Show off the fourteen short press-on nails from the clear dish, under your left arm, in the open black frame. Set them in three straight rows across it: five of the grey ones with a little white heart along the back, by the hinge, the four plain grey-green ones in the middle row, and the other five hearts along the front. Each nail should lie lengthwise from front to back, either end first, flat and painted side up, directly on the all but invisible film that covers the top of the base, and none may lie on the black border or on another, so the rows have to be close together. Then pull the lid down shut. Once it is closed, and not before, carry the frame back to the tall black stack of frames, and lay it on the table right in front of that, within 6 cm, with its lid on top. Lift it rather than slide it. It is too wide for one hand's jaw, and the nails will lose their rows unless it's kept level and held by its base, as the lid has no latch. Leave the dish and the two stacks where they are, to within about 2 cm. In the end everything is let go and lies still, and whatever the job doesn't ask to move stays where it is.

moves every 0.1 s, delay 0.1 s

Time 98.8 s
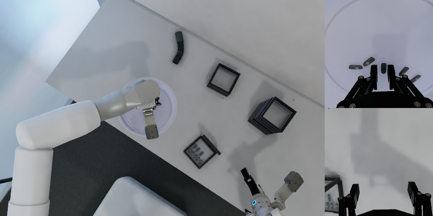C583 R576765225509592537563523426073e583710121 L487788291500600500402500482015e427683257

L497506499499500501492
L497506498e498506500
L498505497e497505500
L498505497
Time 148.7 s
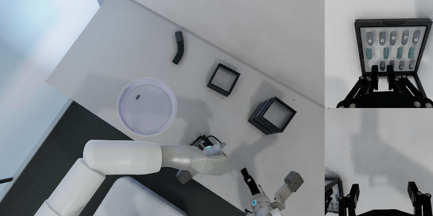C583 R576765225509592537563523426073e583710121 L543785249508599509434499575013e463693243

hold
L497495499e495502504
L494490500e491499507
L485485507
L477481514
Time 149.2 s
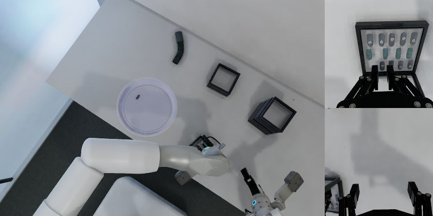C583 R576765225509592537563523426073e583710121 L541783248508599508434499575013e460692245

L472482522
L472486523
L471488523
L482492516
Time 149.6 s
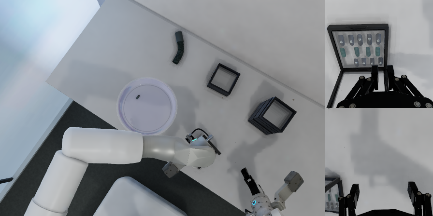C583 R576765225509592537563523426073e583710121 L530777255508599509434499575013e449688251

L481493517500498500500
L476493519499497500500e479488507
L471493525499496501500e476487507
L480494518
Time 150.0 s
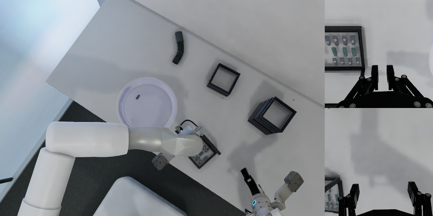C583 R576765225509592537563523426073e583710121 L521774262508599508432500573013e441684254

L481496517500498501500
L476496520499498501500
L471495526499496501500
L481496517
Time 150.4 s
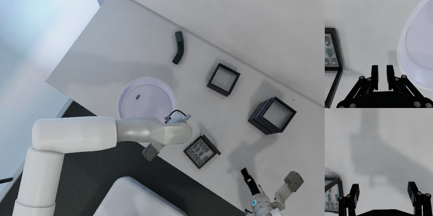C583 R576765225509592537563523426073e583710121 L512773270506600507430499571013e434682256

L481498517500498500500
L476498520499498501500
L471498526499496501500
L482498518
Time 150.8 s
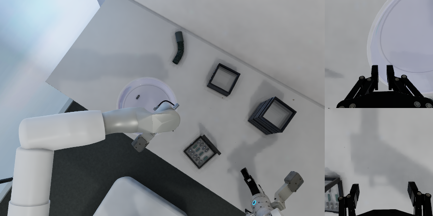C583 R576765225509592537563523426073e583710121 L503772277504600506428499569013e427682257

L481500518500497500500
L476500521499497501500
L470501527499496501500
L481500518
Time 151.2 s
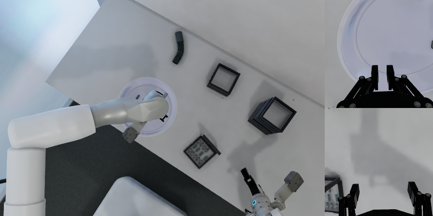C583 R576765225509592537563523426073e583710121 L494772285503600505426499567013e422682257

L481504517499497501500e493498500
L477507520499497501500e493499500
L472507526500496501500
L481504517
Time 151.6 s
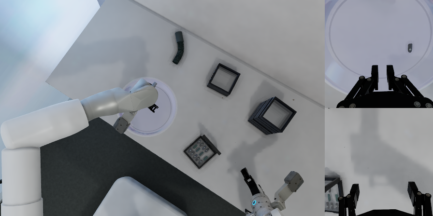C583 R576765225509592537563523426073e583710121 L485774292502600504423499564013e418682257

L486509512499497501500
L489512510
L489512510499498501500
L491509507e503498500
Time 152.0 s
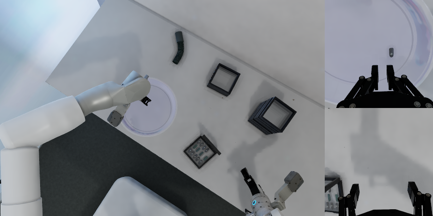C583 R576765225509592537563523426073e583710121 L480778297501600503422499562013e416684257

L493507507499498500500e504495500
L495503506
L497503504
L499506502500498501500
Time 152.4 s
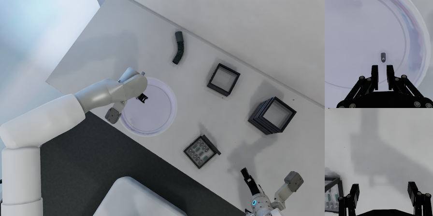C583 R576765225509592537563523426073e583710121 L477781299501600502420499560013e417684257

L499508501
L499507501499498501500
L499507501e508496500
L499505501e508493500
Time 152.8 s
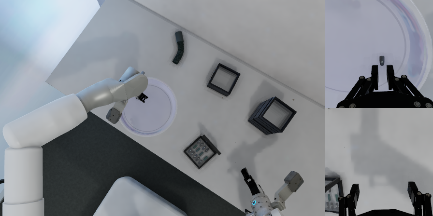C583 R576765225509592537563523426073e583710121 L477784300500600500419500558013e419685257

L499500503
L500499502
hold
hold
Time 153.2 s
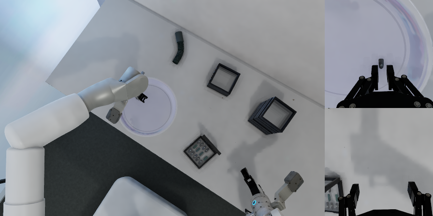C583 R576765225509592537563523426073e583710121 L476785300499600500418499558013e421684257

hold
L501504500
L502509500
L501510500
L500508499
L500507500
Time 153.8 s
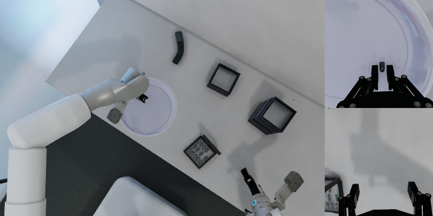C583 R576765225509592537563523426073e583710121 L476788300499600500419499558013e422685257

L499507499
L499504499500501500495e503498500
L499504499500501500495e503497500
L499503498
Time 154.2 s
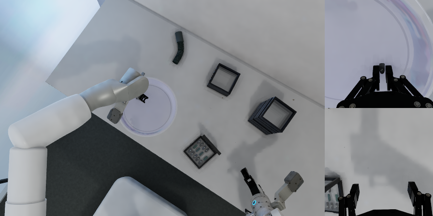C583 R576765225509592537563523426073e583710121 L477789300500600501419500558008e422685257

L499503498
L499503498
L499503498
L499497498
L500491497
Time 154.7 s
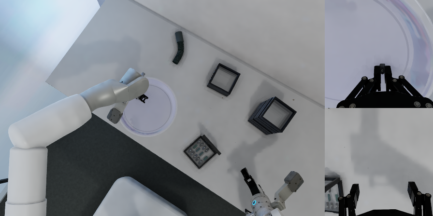C583 R576765225509592537563523426073e583710121 L477789300500600501419500559006e422684257

L505479495501501500500
L509471492502503500500
L521469483502504499500
L530471475502504498500
